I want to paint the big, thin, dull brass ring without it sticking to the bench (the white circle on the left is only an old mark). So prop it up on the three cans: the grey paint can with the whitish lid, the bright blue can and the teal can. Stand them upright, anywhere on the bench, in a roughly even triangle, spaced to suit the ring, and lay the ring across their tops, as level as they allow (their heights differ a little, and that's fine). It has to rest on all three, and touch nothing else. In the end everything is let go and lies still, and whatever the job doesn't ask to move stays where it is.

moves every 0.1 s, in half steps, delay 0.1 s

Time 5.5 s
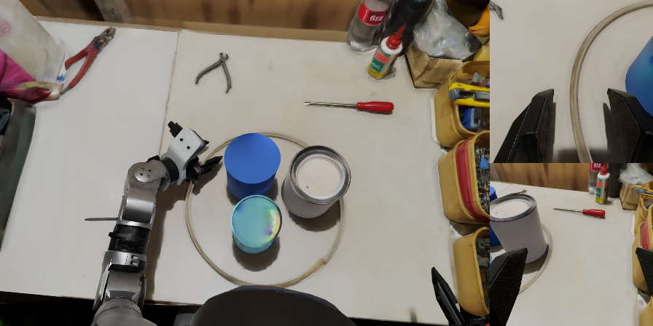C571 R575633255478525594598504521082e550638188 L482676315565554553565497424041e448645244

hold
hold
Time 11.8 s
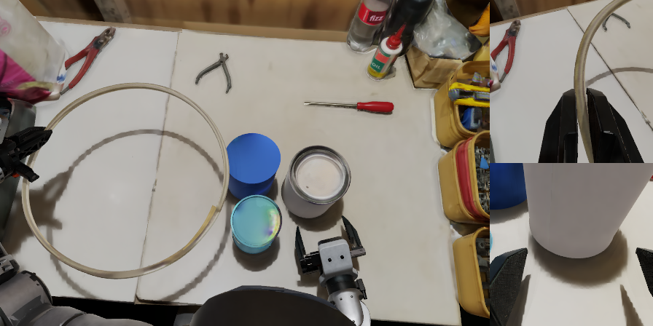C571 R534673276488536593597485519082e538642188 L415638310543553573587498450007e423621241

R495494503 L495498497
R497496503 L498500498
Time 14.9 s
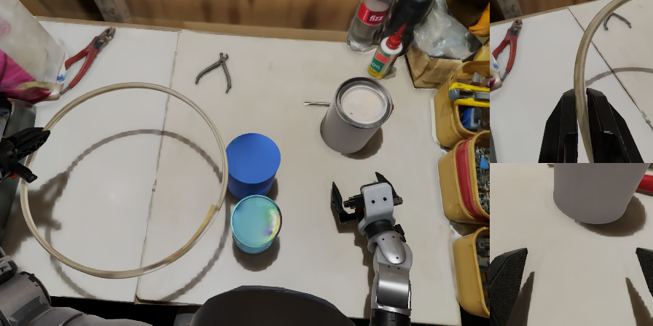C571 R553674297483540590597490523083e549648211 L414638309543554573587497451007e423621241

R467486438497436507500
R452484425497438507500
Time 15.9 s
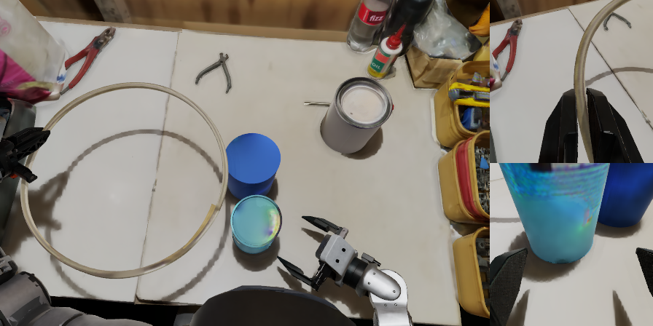C571 R516668268422535552556501583083e552643198 L414638309543554573587497451007e423621241

R489498496498494500500
hold
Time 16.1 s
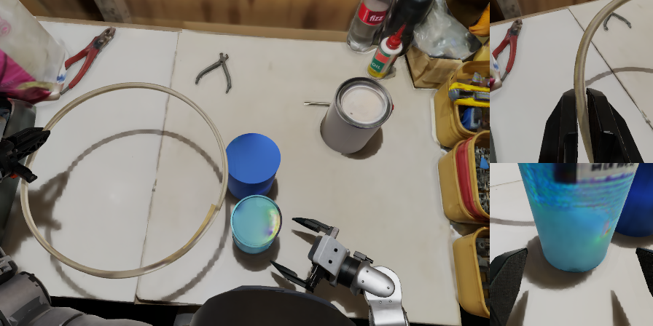C571 R513668267419534547551502586083e552643199 L414638309543554573587497451007e423621241

R504500501
R504500501
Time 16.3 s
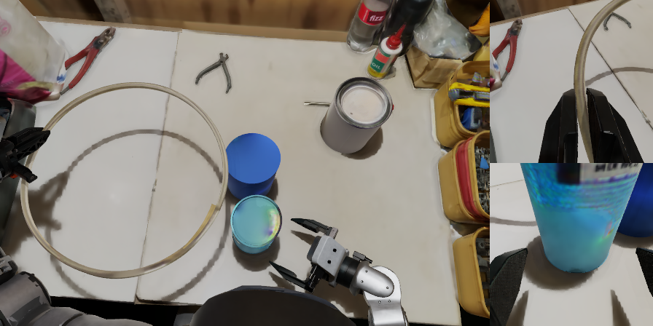C571 R513668267419535547551502586083e552643199 L414638309543554573587497451007e423621241

R505500503
R505500503
R505498503
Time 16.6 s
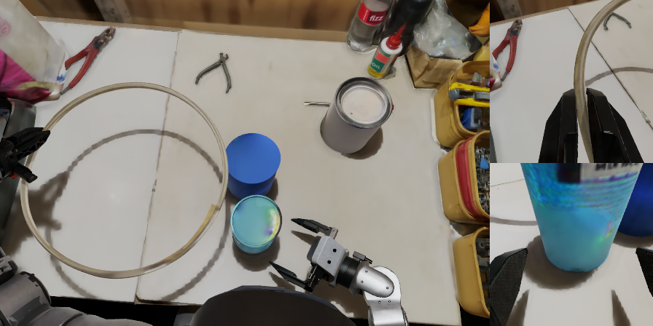C571 R513668267419535547551502586083e552643199 L414638309543554573587497451007e423621241

R502498502
hold
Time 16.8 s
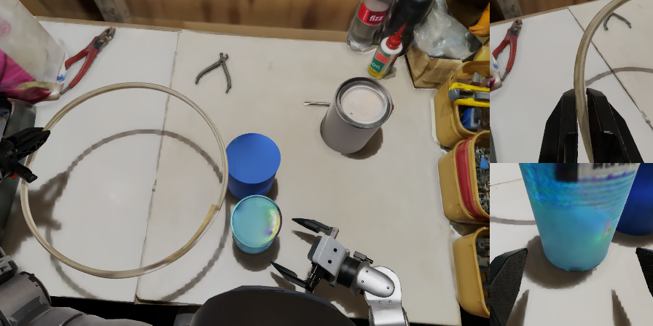C571 R513668267419535547551502586083e552643199 L414638309543554573587497451007e423621241

hold
hold
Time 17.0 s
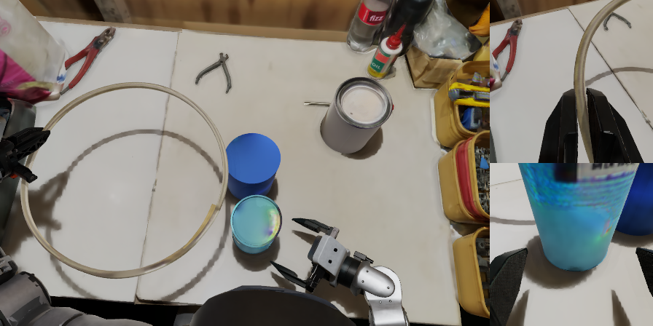C571 R513668267419535547551502586083e552643199 L414638309543554573587497451007e423621241

hold
R485500505
R470500513
R455502518
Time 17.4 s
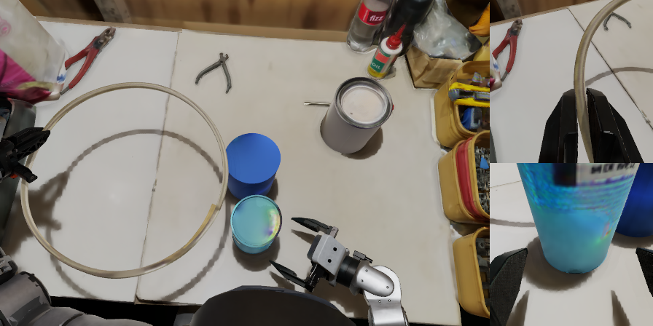C571 R513668267419535548551502586083e552643199 L414638309543554573587497451007e423621241

R450504522
R451504521
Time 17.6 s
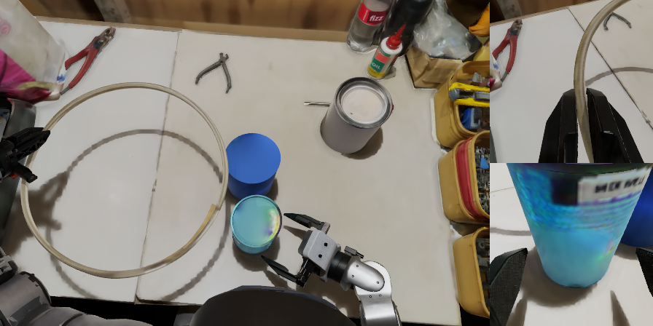C571 R508667270419534548552502586083e550645201 L414638309543554573587497451007e423621241

R453504521
R470506511
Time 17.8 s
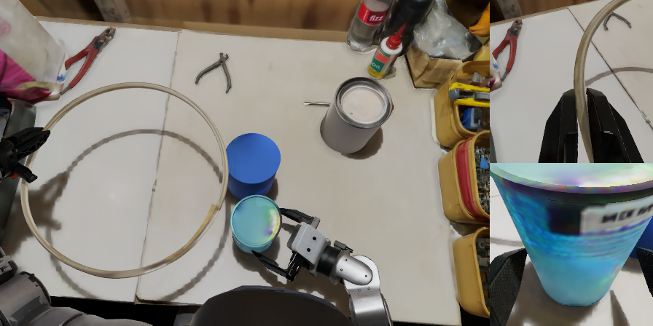C571 R504667272419534548551502586083e549646204 L414638309543554573587497451007e423621241

R484506504
R494506499500498498460
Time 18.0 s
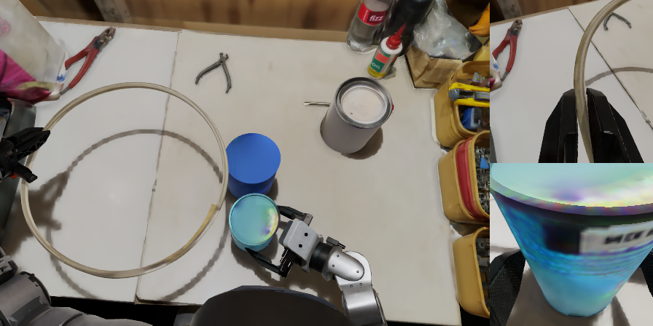C571 R502667273419534548551502586083e548647205 L414638309543554573587497451007e423621241

R496506499500498498460
R496504499500498500460
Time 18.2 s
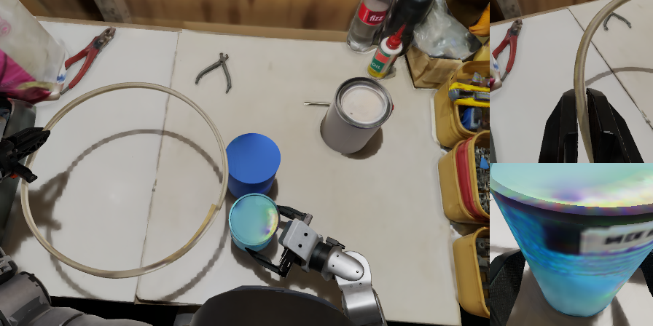C571 R502667273419534548551502586083e548647205 L414638309543554573587497451007e423621241

R496504499
R498504498
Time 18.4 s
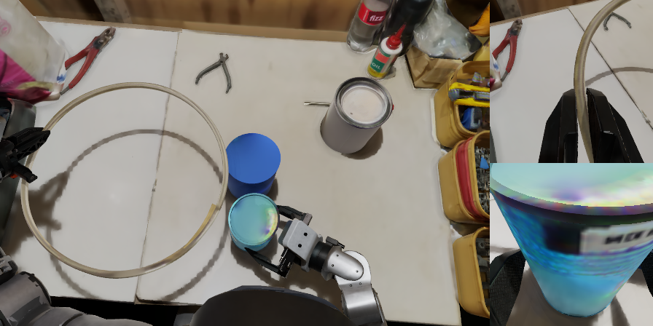C571 R502667273419534547551502586083e547647205 L414638309543554573587497451007e423621241

R498492498
R500478498
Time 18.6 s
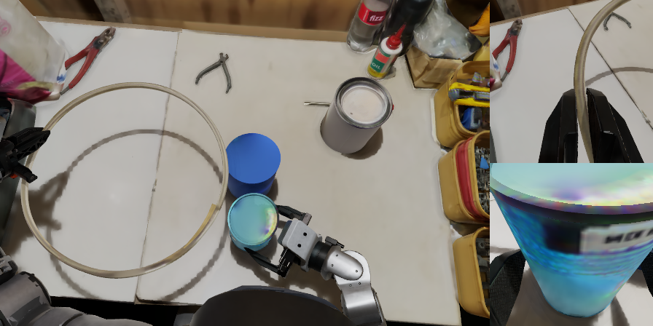C571 R502667273419534547551502586083e547647205 L414638309543554573587497451007e423621241

R500466498
R500456498
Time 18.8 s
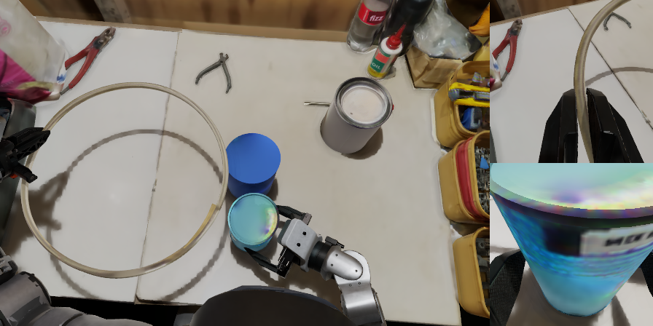C571 R502667273420537547552503586083e548647205 L414638309543554573587497451007e423621241

R497458503507498503490
R493462506509498504490
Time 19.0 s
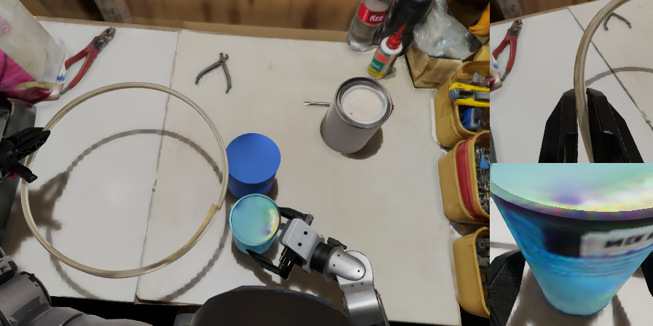C571 R503666272421540546552505585082e548647205 L414638309543554573587497451007e423621241

R491468506512498506490
R494470508512498506490
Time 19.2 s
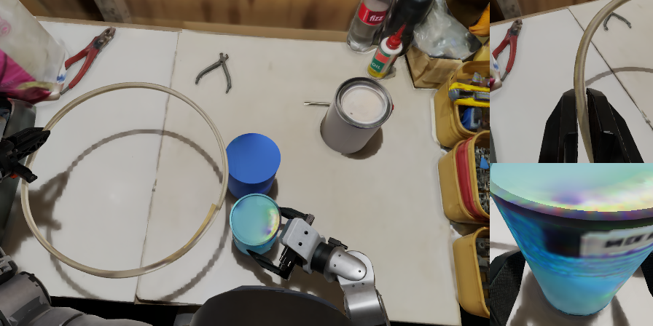C571 R503666272421540546552505585082e548647205 L414638309543554573587497451007e423621241

R492470508514496507490
R492468508514496507490
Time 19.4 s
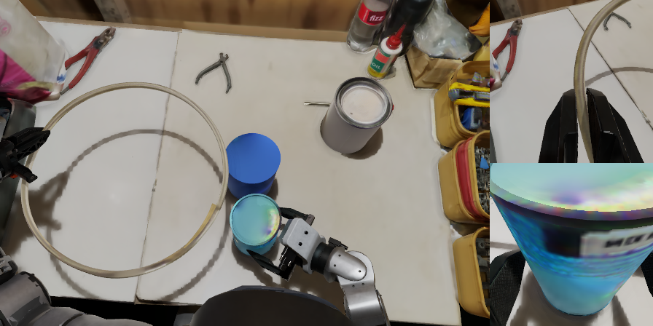C571 R503666272421541546552506585082e548647205 L414638309543554573587497451007e423621241

R493472506512496506490
R495482503505498505490
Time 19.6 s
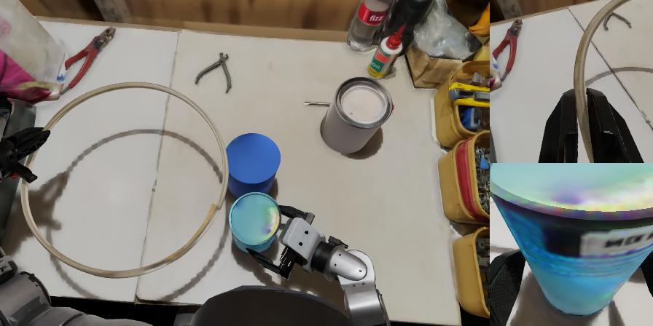C571 R502664273420538547552503586082e548647205 L414638309543554573587497451007e423621241

R496492501
hold
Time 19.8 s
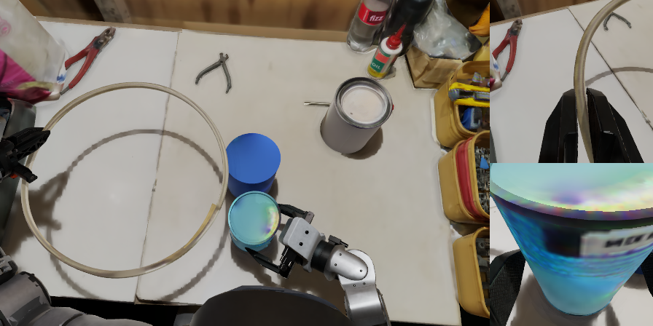C571 R502662273419536547551503586082e548647206 L414638309543554573587497451007e423621241

hold
hold
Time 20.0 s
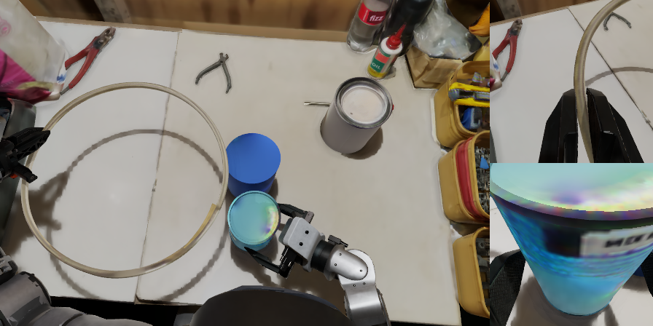C571 R502662273419535547551502586082e548647206 L414638309543554573587497451007e423621241

hold
R521502495500506500490
R543502490500510498490
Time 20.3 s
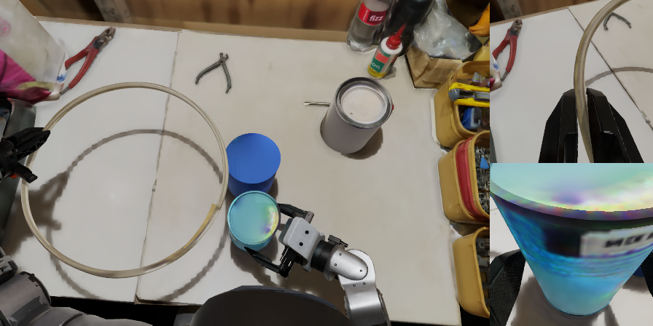C571 R502662273419535547551502586082e548647206 L414638309543554573587497451007e423621241

R580500482500518498490
R606494478502522500490
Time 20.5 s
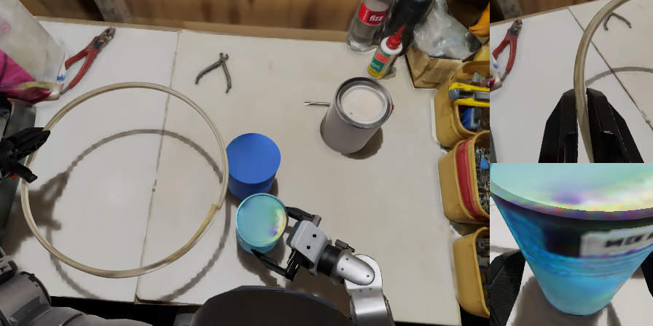C571 R507663272421536550555504584082e549646202 L414638309543554573587497451007e423621241

R622490477504526501490
R627490480504528499490
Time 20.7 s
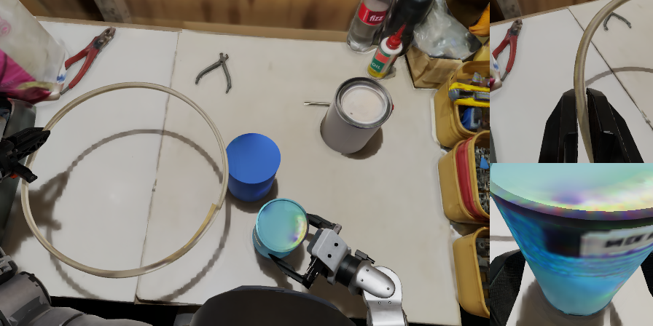C571 R516662269425536555560504580082e550643197 L414638309543554573587497451007e423621241

R631492479504530499490
R634492476502530498490
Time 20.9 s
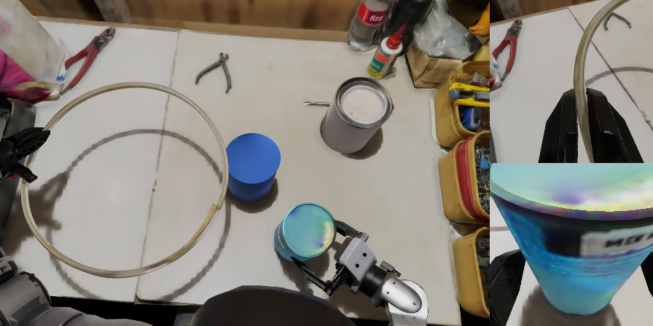C571 R526661267429535562567503575082e551641192 L414638309543554573587497451007e423621241

R634496476502530498490
R634500478500530498490
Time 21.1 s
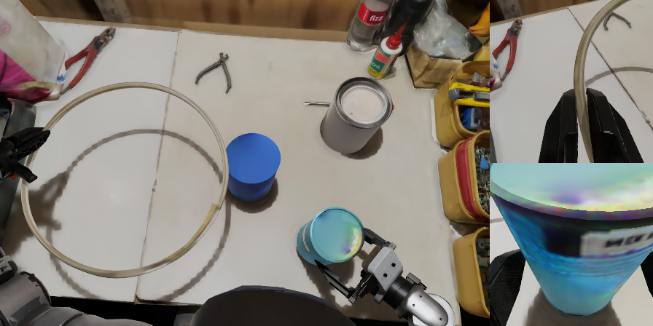C571 R535661265433534566571503570082e552639190 L414638309543554573587497451007e423621241

R607514482498528498490
R580528484498522498490
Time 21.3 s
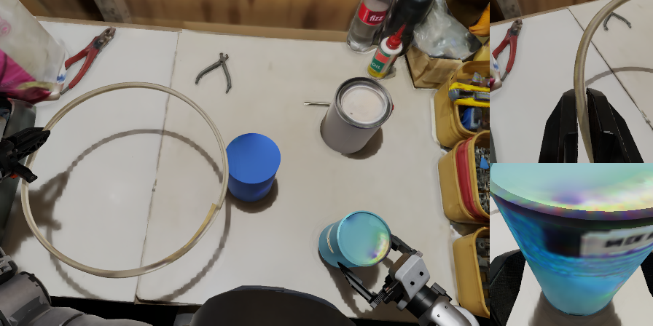C571 R547661263441533573578502563082e553638189 L414638309543554573587497451007e423621241

R544538488498514498490
R527544492498508498490
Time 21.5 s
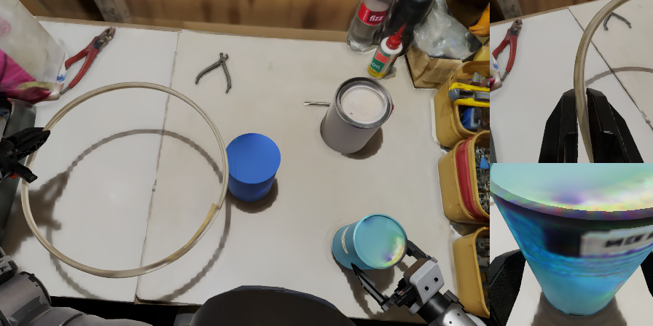C571 R553663263444533576581502558082e553638189 L414638309543554573587497451007e423621241

R517532494495504497490
R513520493493502497490
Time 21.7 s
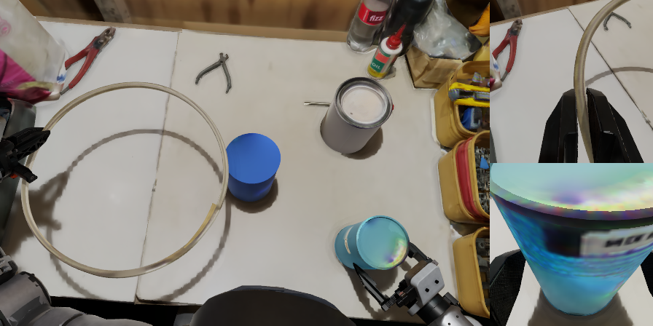C571 R554666263446532578583502556082e552639190 L414638309543554573587497451007e423621241

R510510491495500497514
R511506493
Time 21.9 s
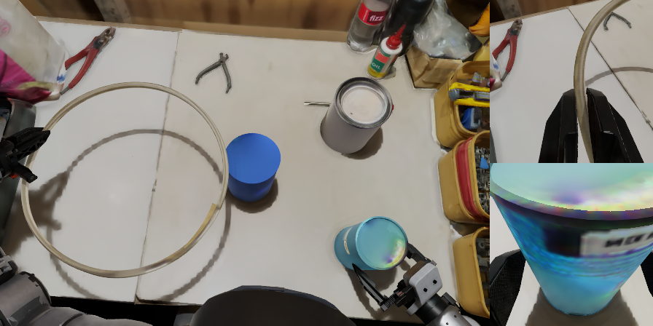C571 R554667262446532578582502556082e552639190 L414638309543554573587497451007e423621241

R511506493495502497500
R514512491489504498500
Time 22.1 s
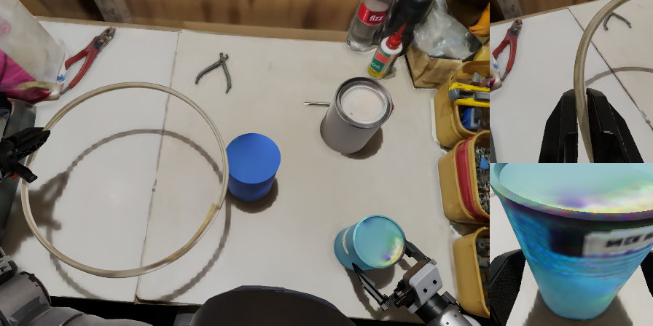C571 R554666263445531578582500558083e552639191 L414638309543554573587497451007e423621241

R512512491492504500500
R521512477494504499500
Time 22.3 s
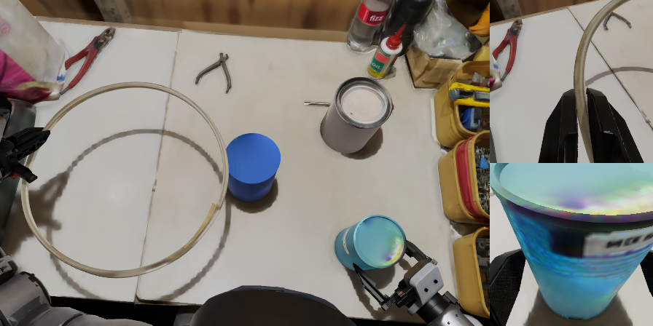C571 R554666263445532577582500558083e552639190 L414638309543554573587497451007e423621241

R530510462496504499500
R543494445496510499500
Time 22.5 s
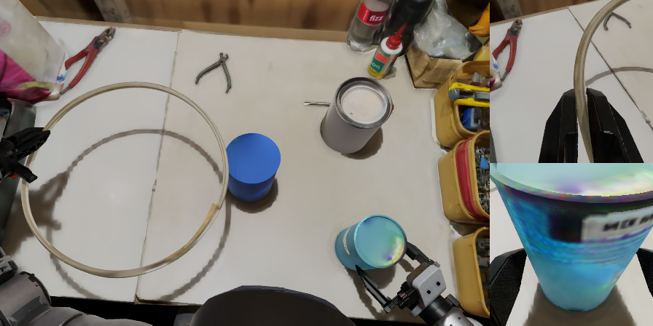C571 R556667261446533578583501556083e552639190 L414638309543554573587497451007e423621241

R551478437498518498500
R554446451500524500500
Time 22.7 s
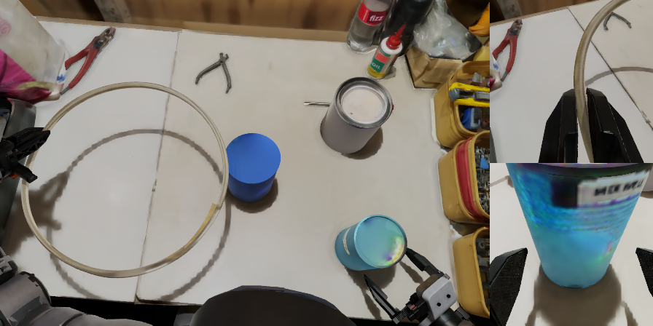C571 R560667256449535579585502553082e552637187 L414638309543554573587497451007e423621241

R553418472504524499500
R544394502507524503500
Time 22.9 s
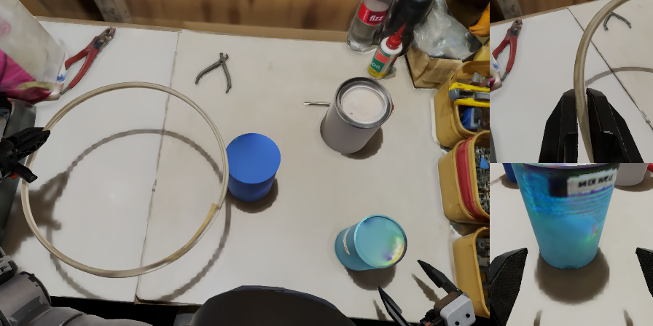C571 R565662251455535583588502547082e552634183 L414638309543554573587497451007e423621241

R536380523512526506500
R523400528512524506500
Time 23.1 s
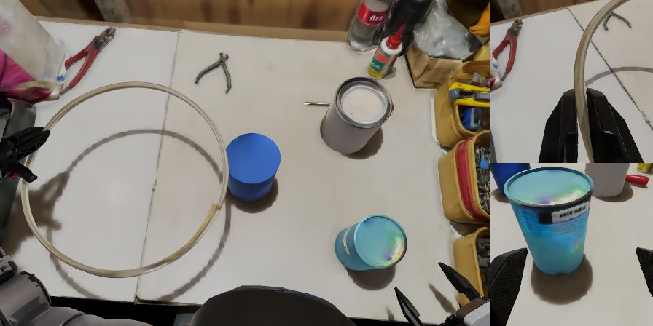C571 R569652251462532586592501540082e552630180 L414638309543554573587497451007e423621241

R517426523510524506500
R511462512505516503500
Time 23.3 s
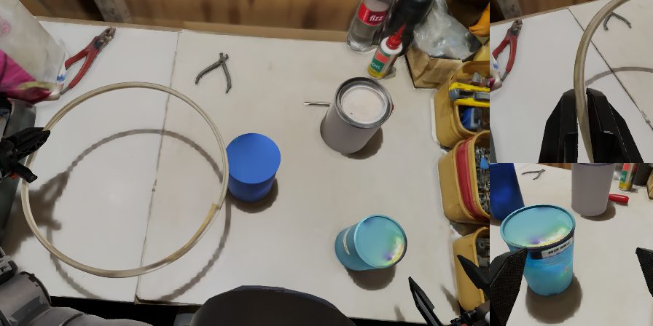C571 R570645254466529589594501535082e553628179 L414638309543554573587497451007e423621241

R507484503500508502500
R505498497
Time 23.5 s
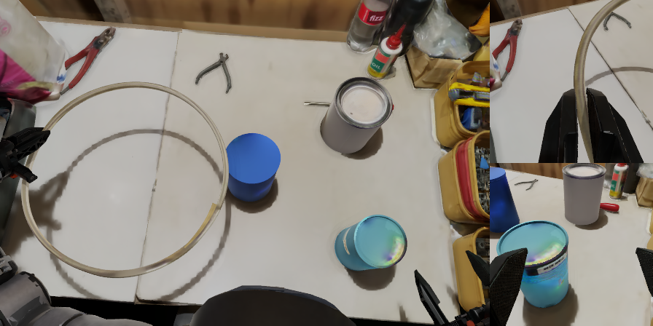C571 R571640255471526592595502530082e553628178 L414638309543554573587497451007e423621241

R505502495
R503502495
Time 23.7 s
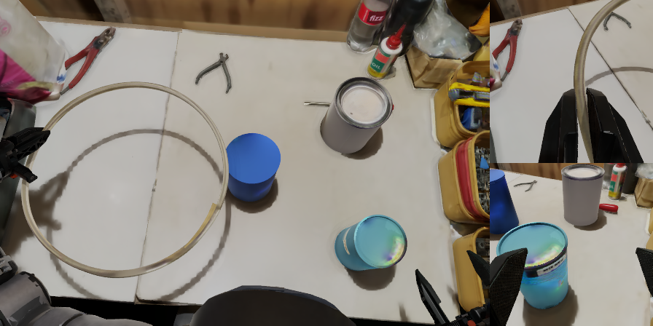C571 R572640255471526592596502529082e553628178 L414638309543554573587497451007e423621241

R503504495
hold
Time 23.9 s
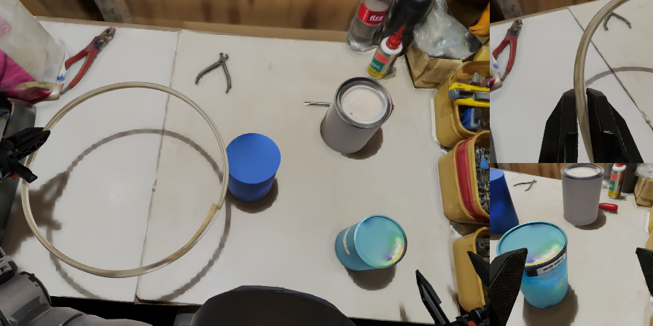C571 R572640255471526592596502529082e553627178 L414638309543554573587497451007e423621241

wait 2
L515500505500502500494
L533500509
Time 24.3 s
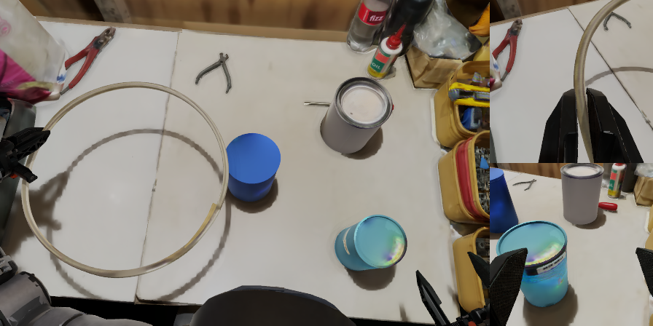C571 R572640255472526592596502529082e553627178 L415638309543554573587498451007e423621241

L570498519500508500494
L598498525500510498494
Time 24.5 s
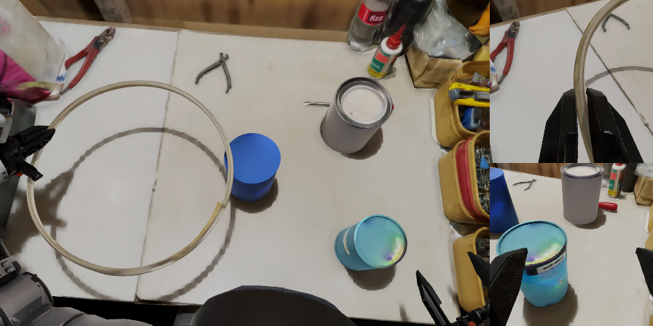C571 R572640255472526592596502529082e553627178 L418638310543554573587498450007e424622241

L622496530500514498494
L630492530500516500494
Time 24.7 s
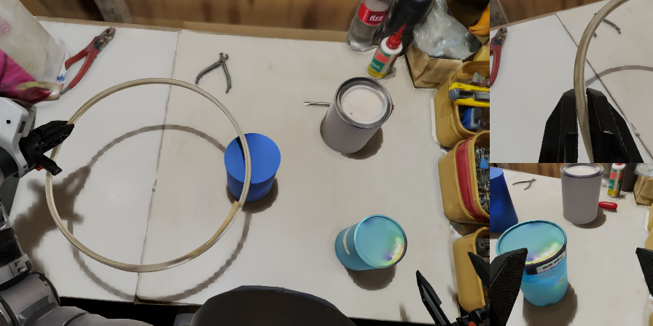C571 R572640255472527592596502529082e553627178 L427638313546553571585497448007e425625241

L636492529498518500494
L637496526498518500494
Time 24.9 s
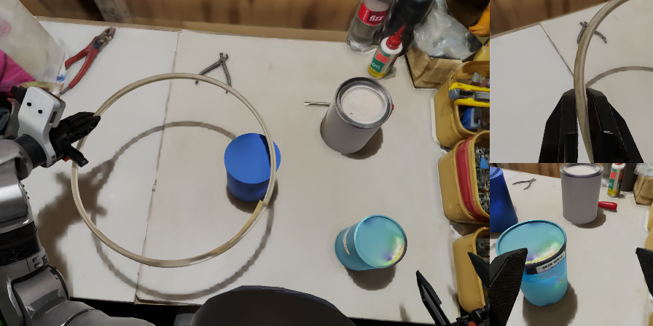C571 R572640255472527592596502529082e553627178 L438636316549553569582498443007e427626244

L637498524496518501494
L637498524496520501494
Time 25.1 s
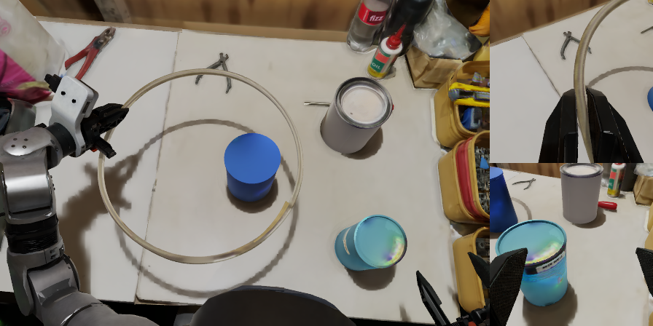C571 R572640255472527592596502529082e553627178 L450635319553552567579498439007e430627249

L636496522497522503494
L636498520497522503494
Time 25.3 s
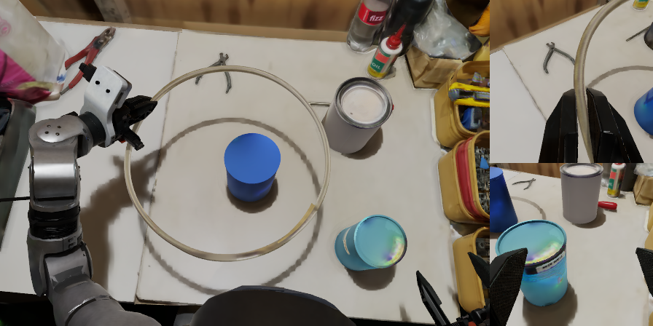C571 R572640255472527592596502529082e553627178 L463634321557552563575498434007e434628254

L635500519497522503494
L633500519498522502494
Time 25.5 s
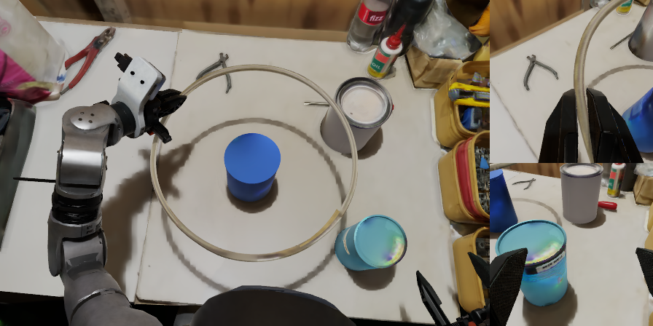C571 R572640255472527592596502529082e553627178 L475633323562552558570497428007e439627260

L631506517498520502494
L632510519499518504494
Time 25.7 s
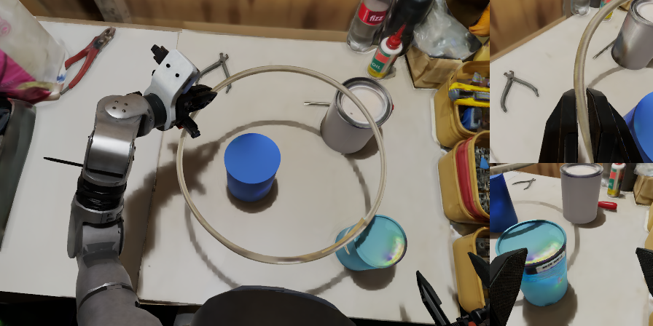C571 R572640255472527592596502529082e553627178 L488633324567552553564496423007e446627265

L623522517501514504494
L610532516503510505494
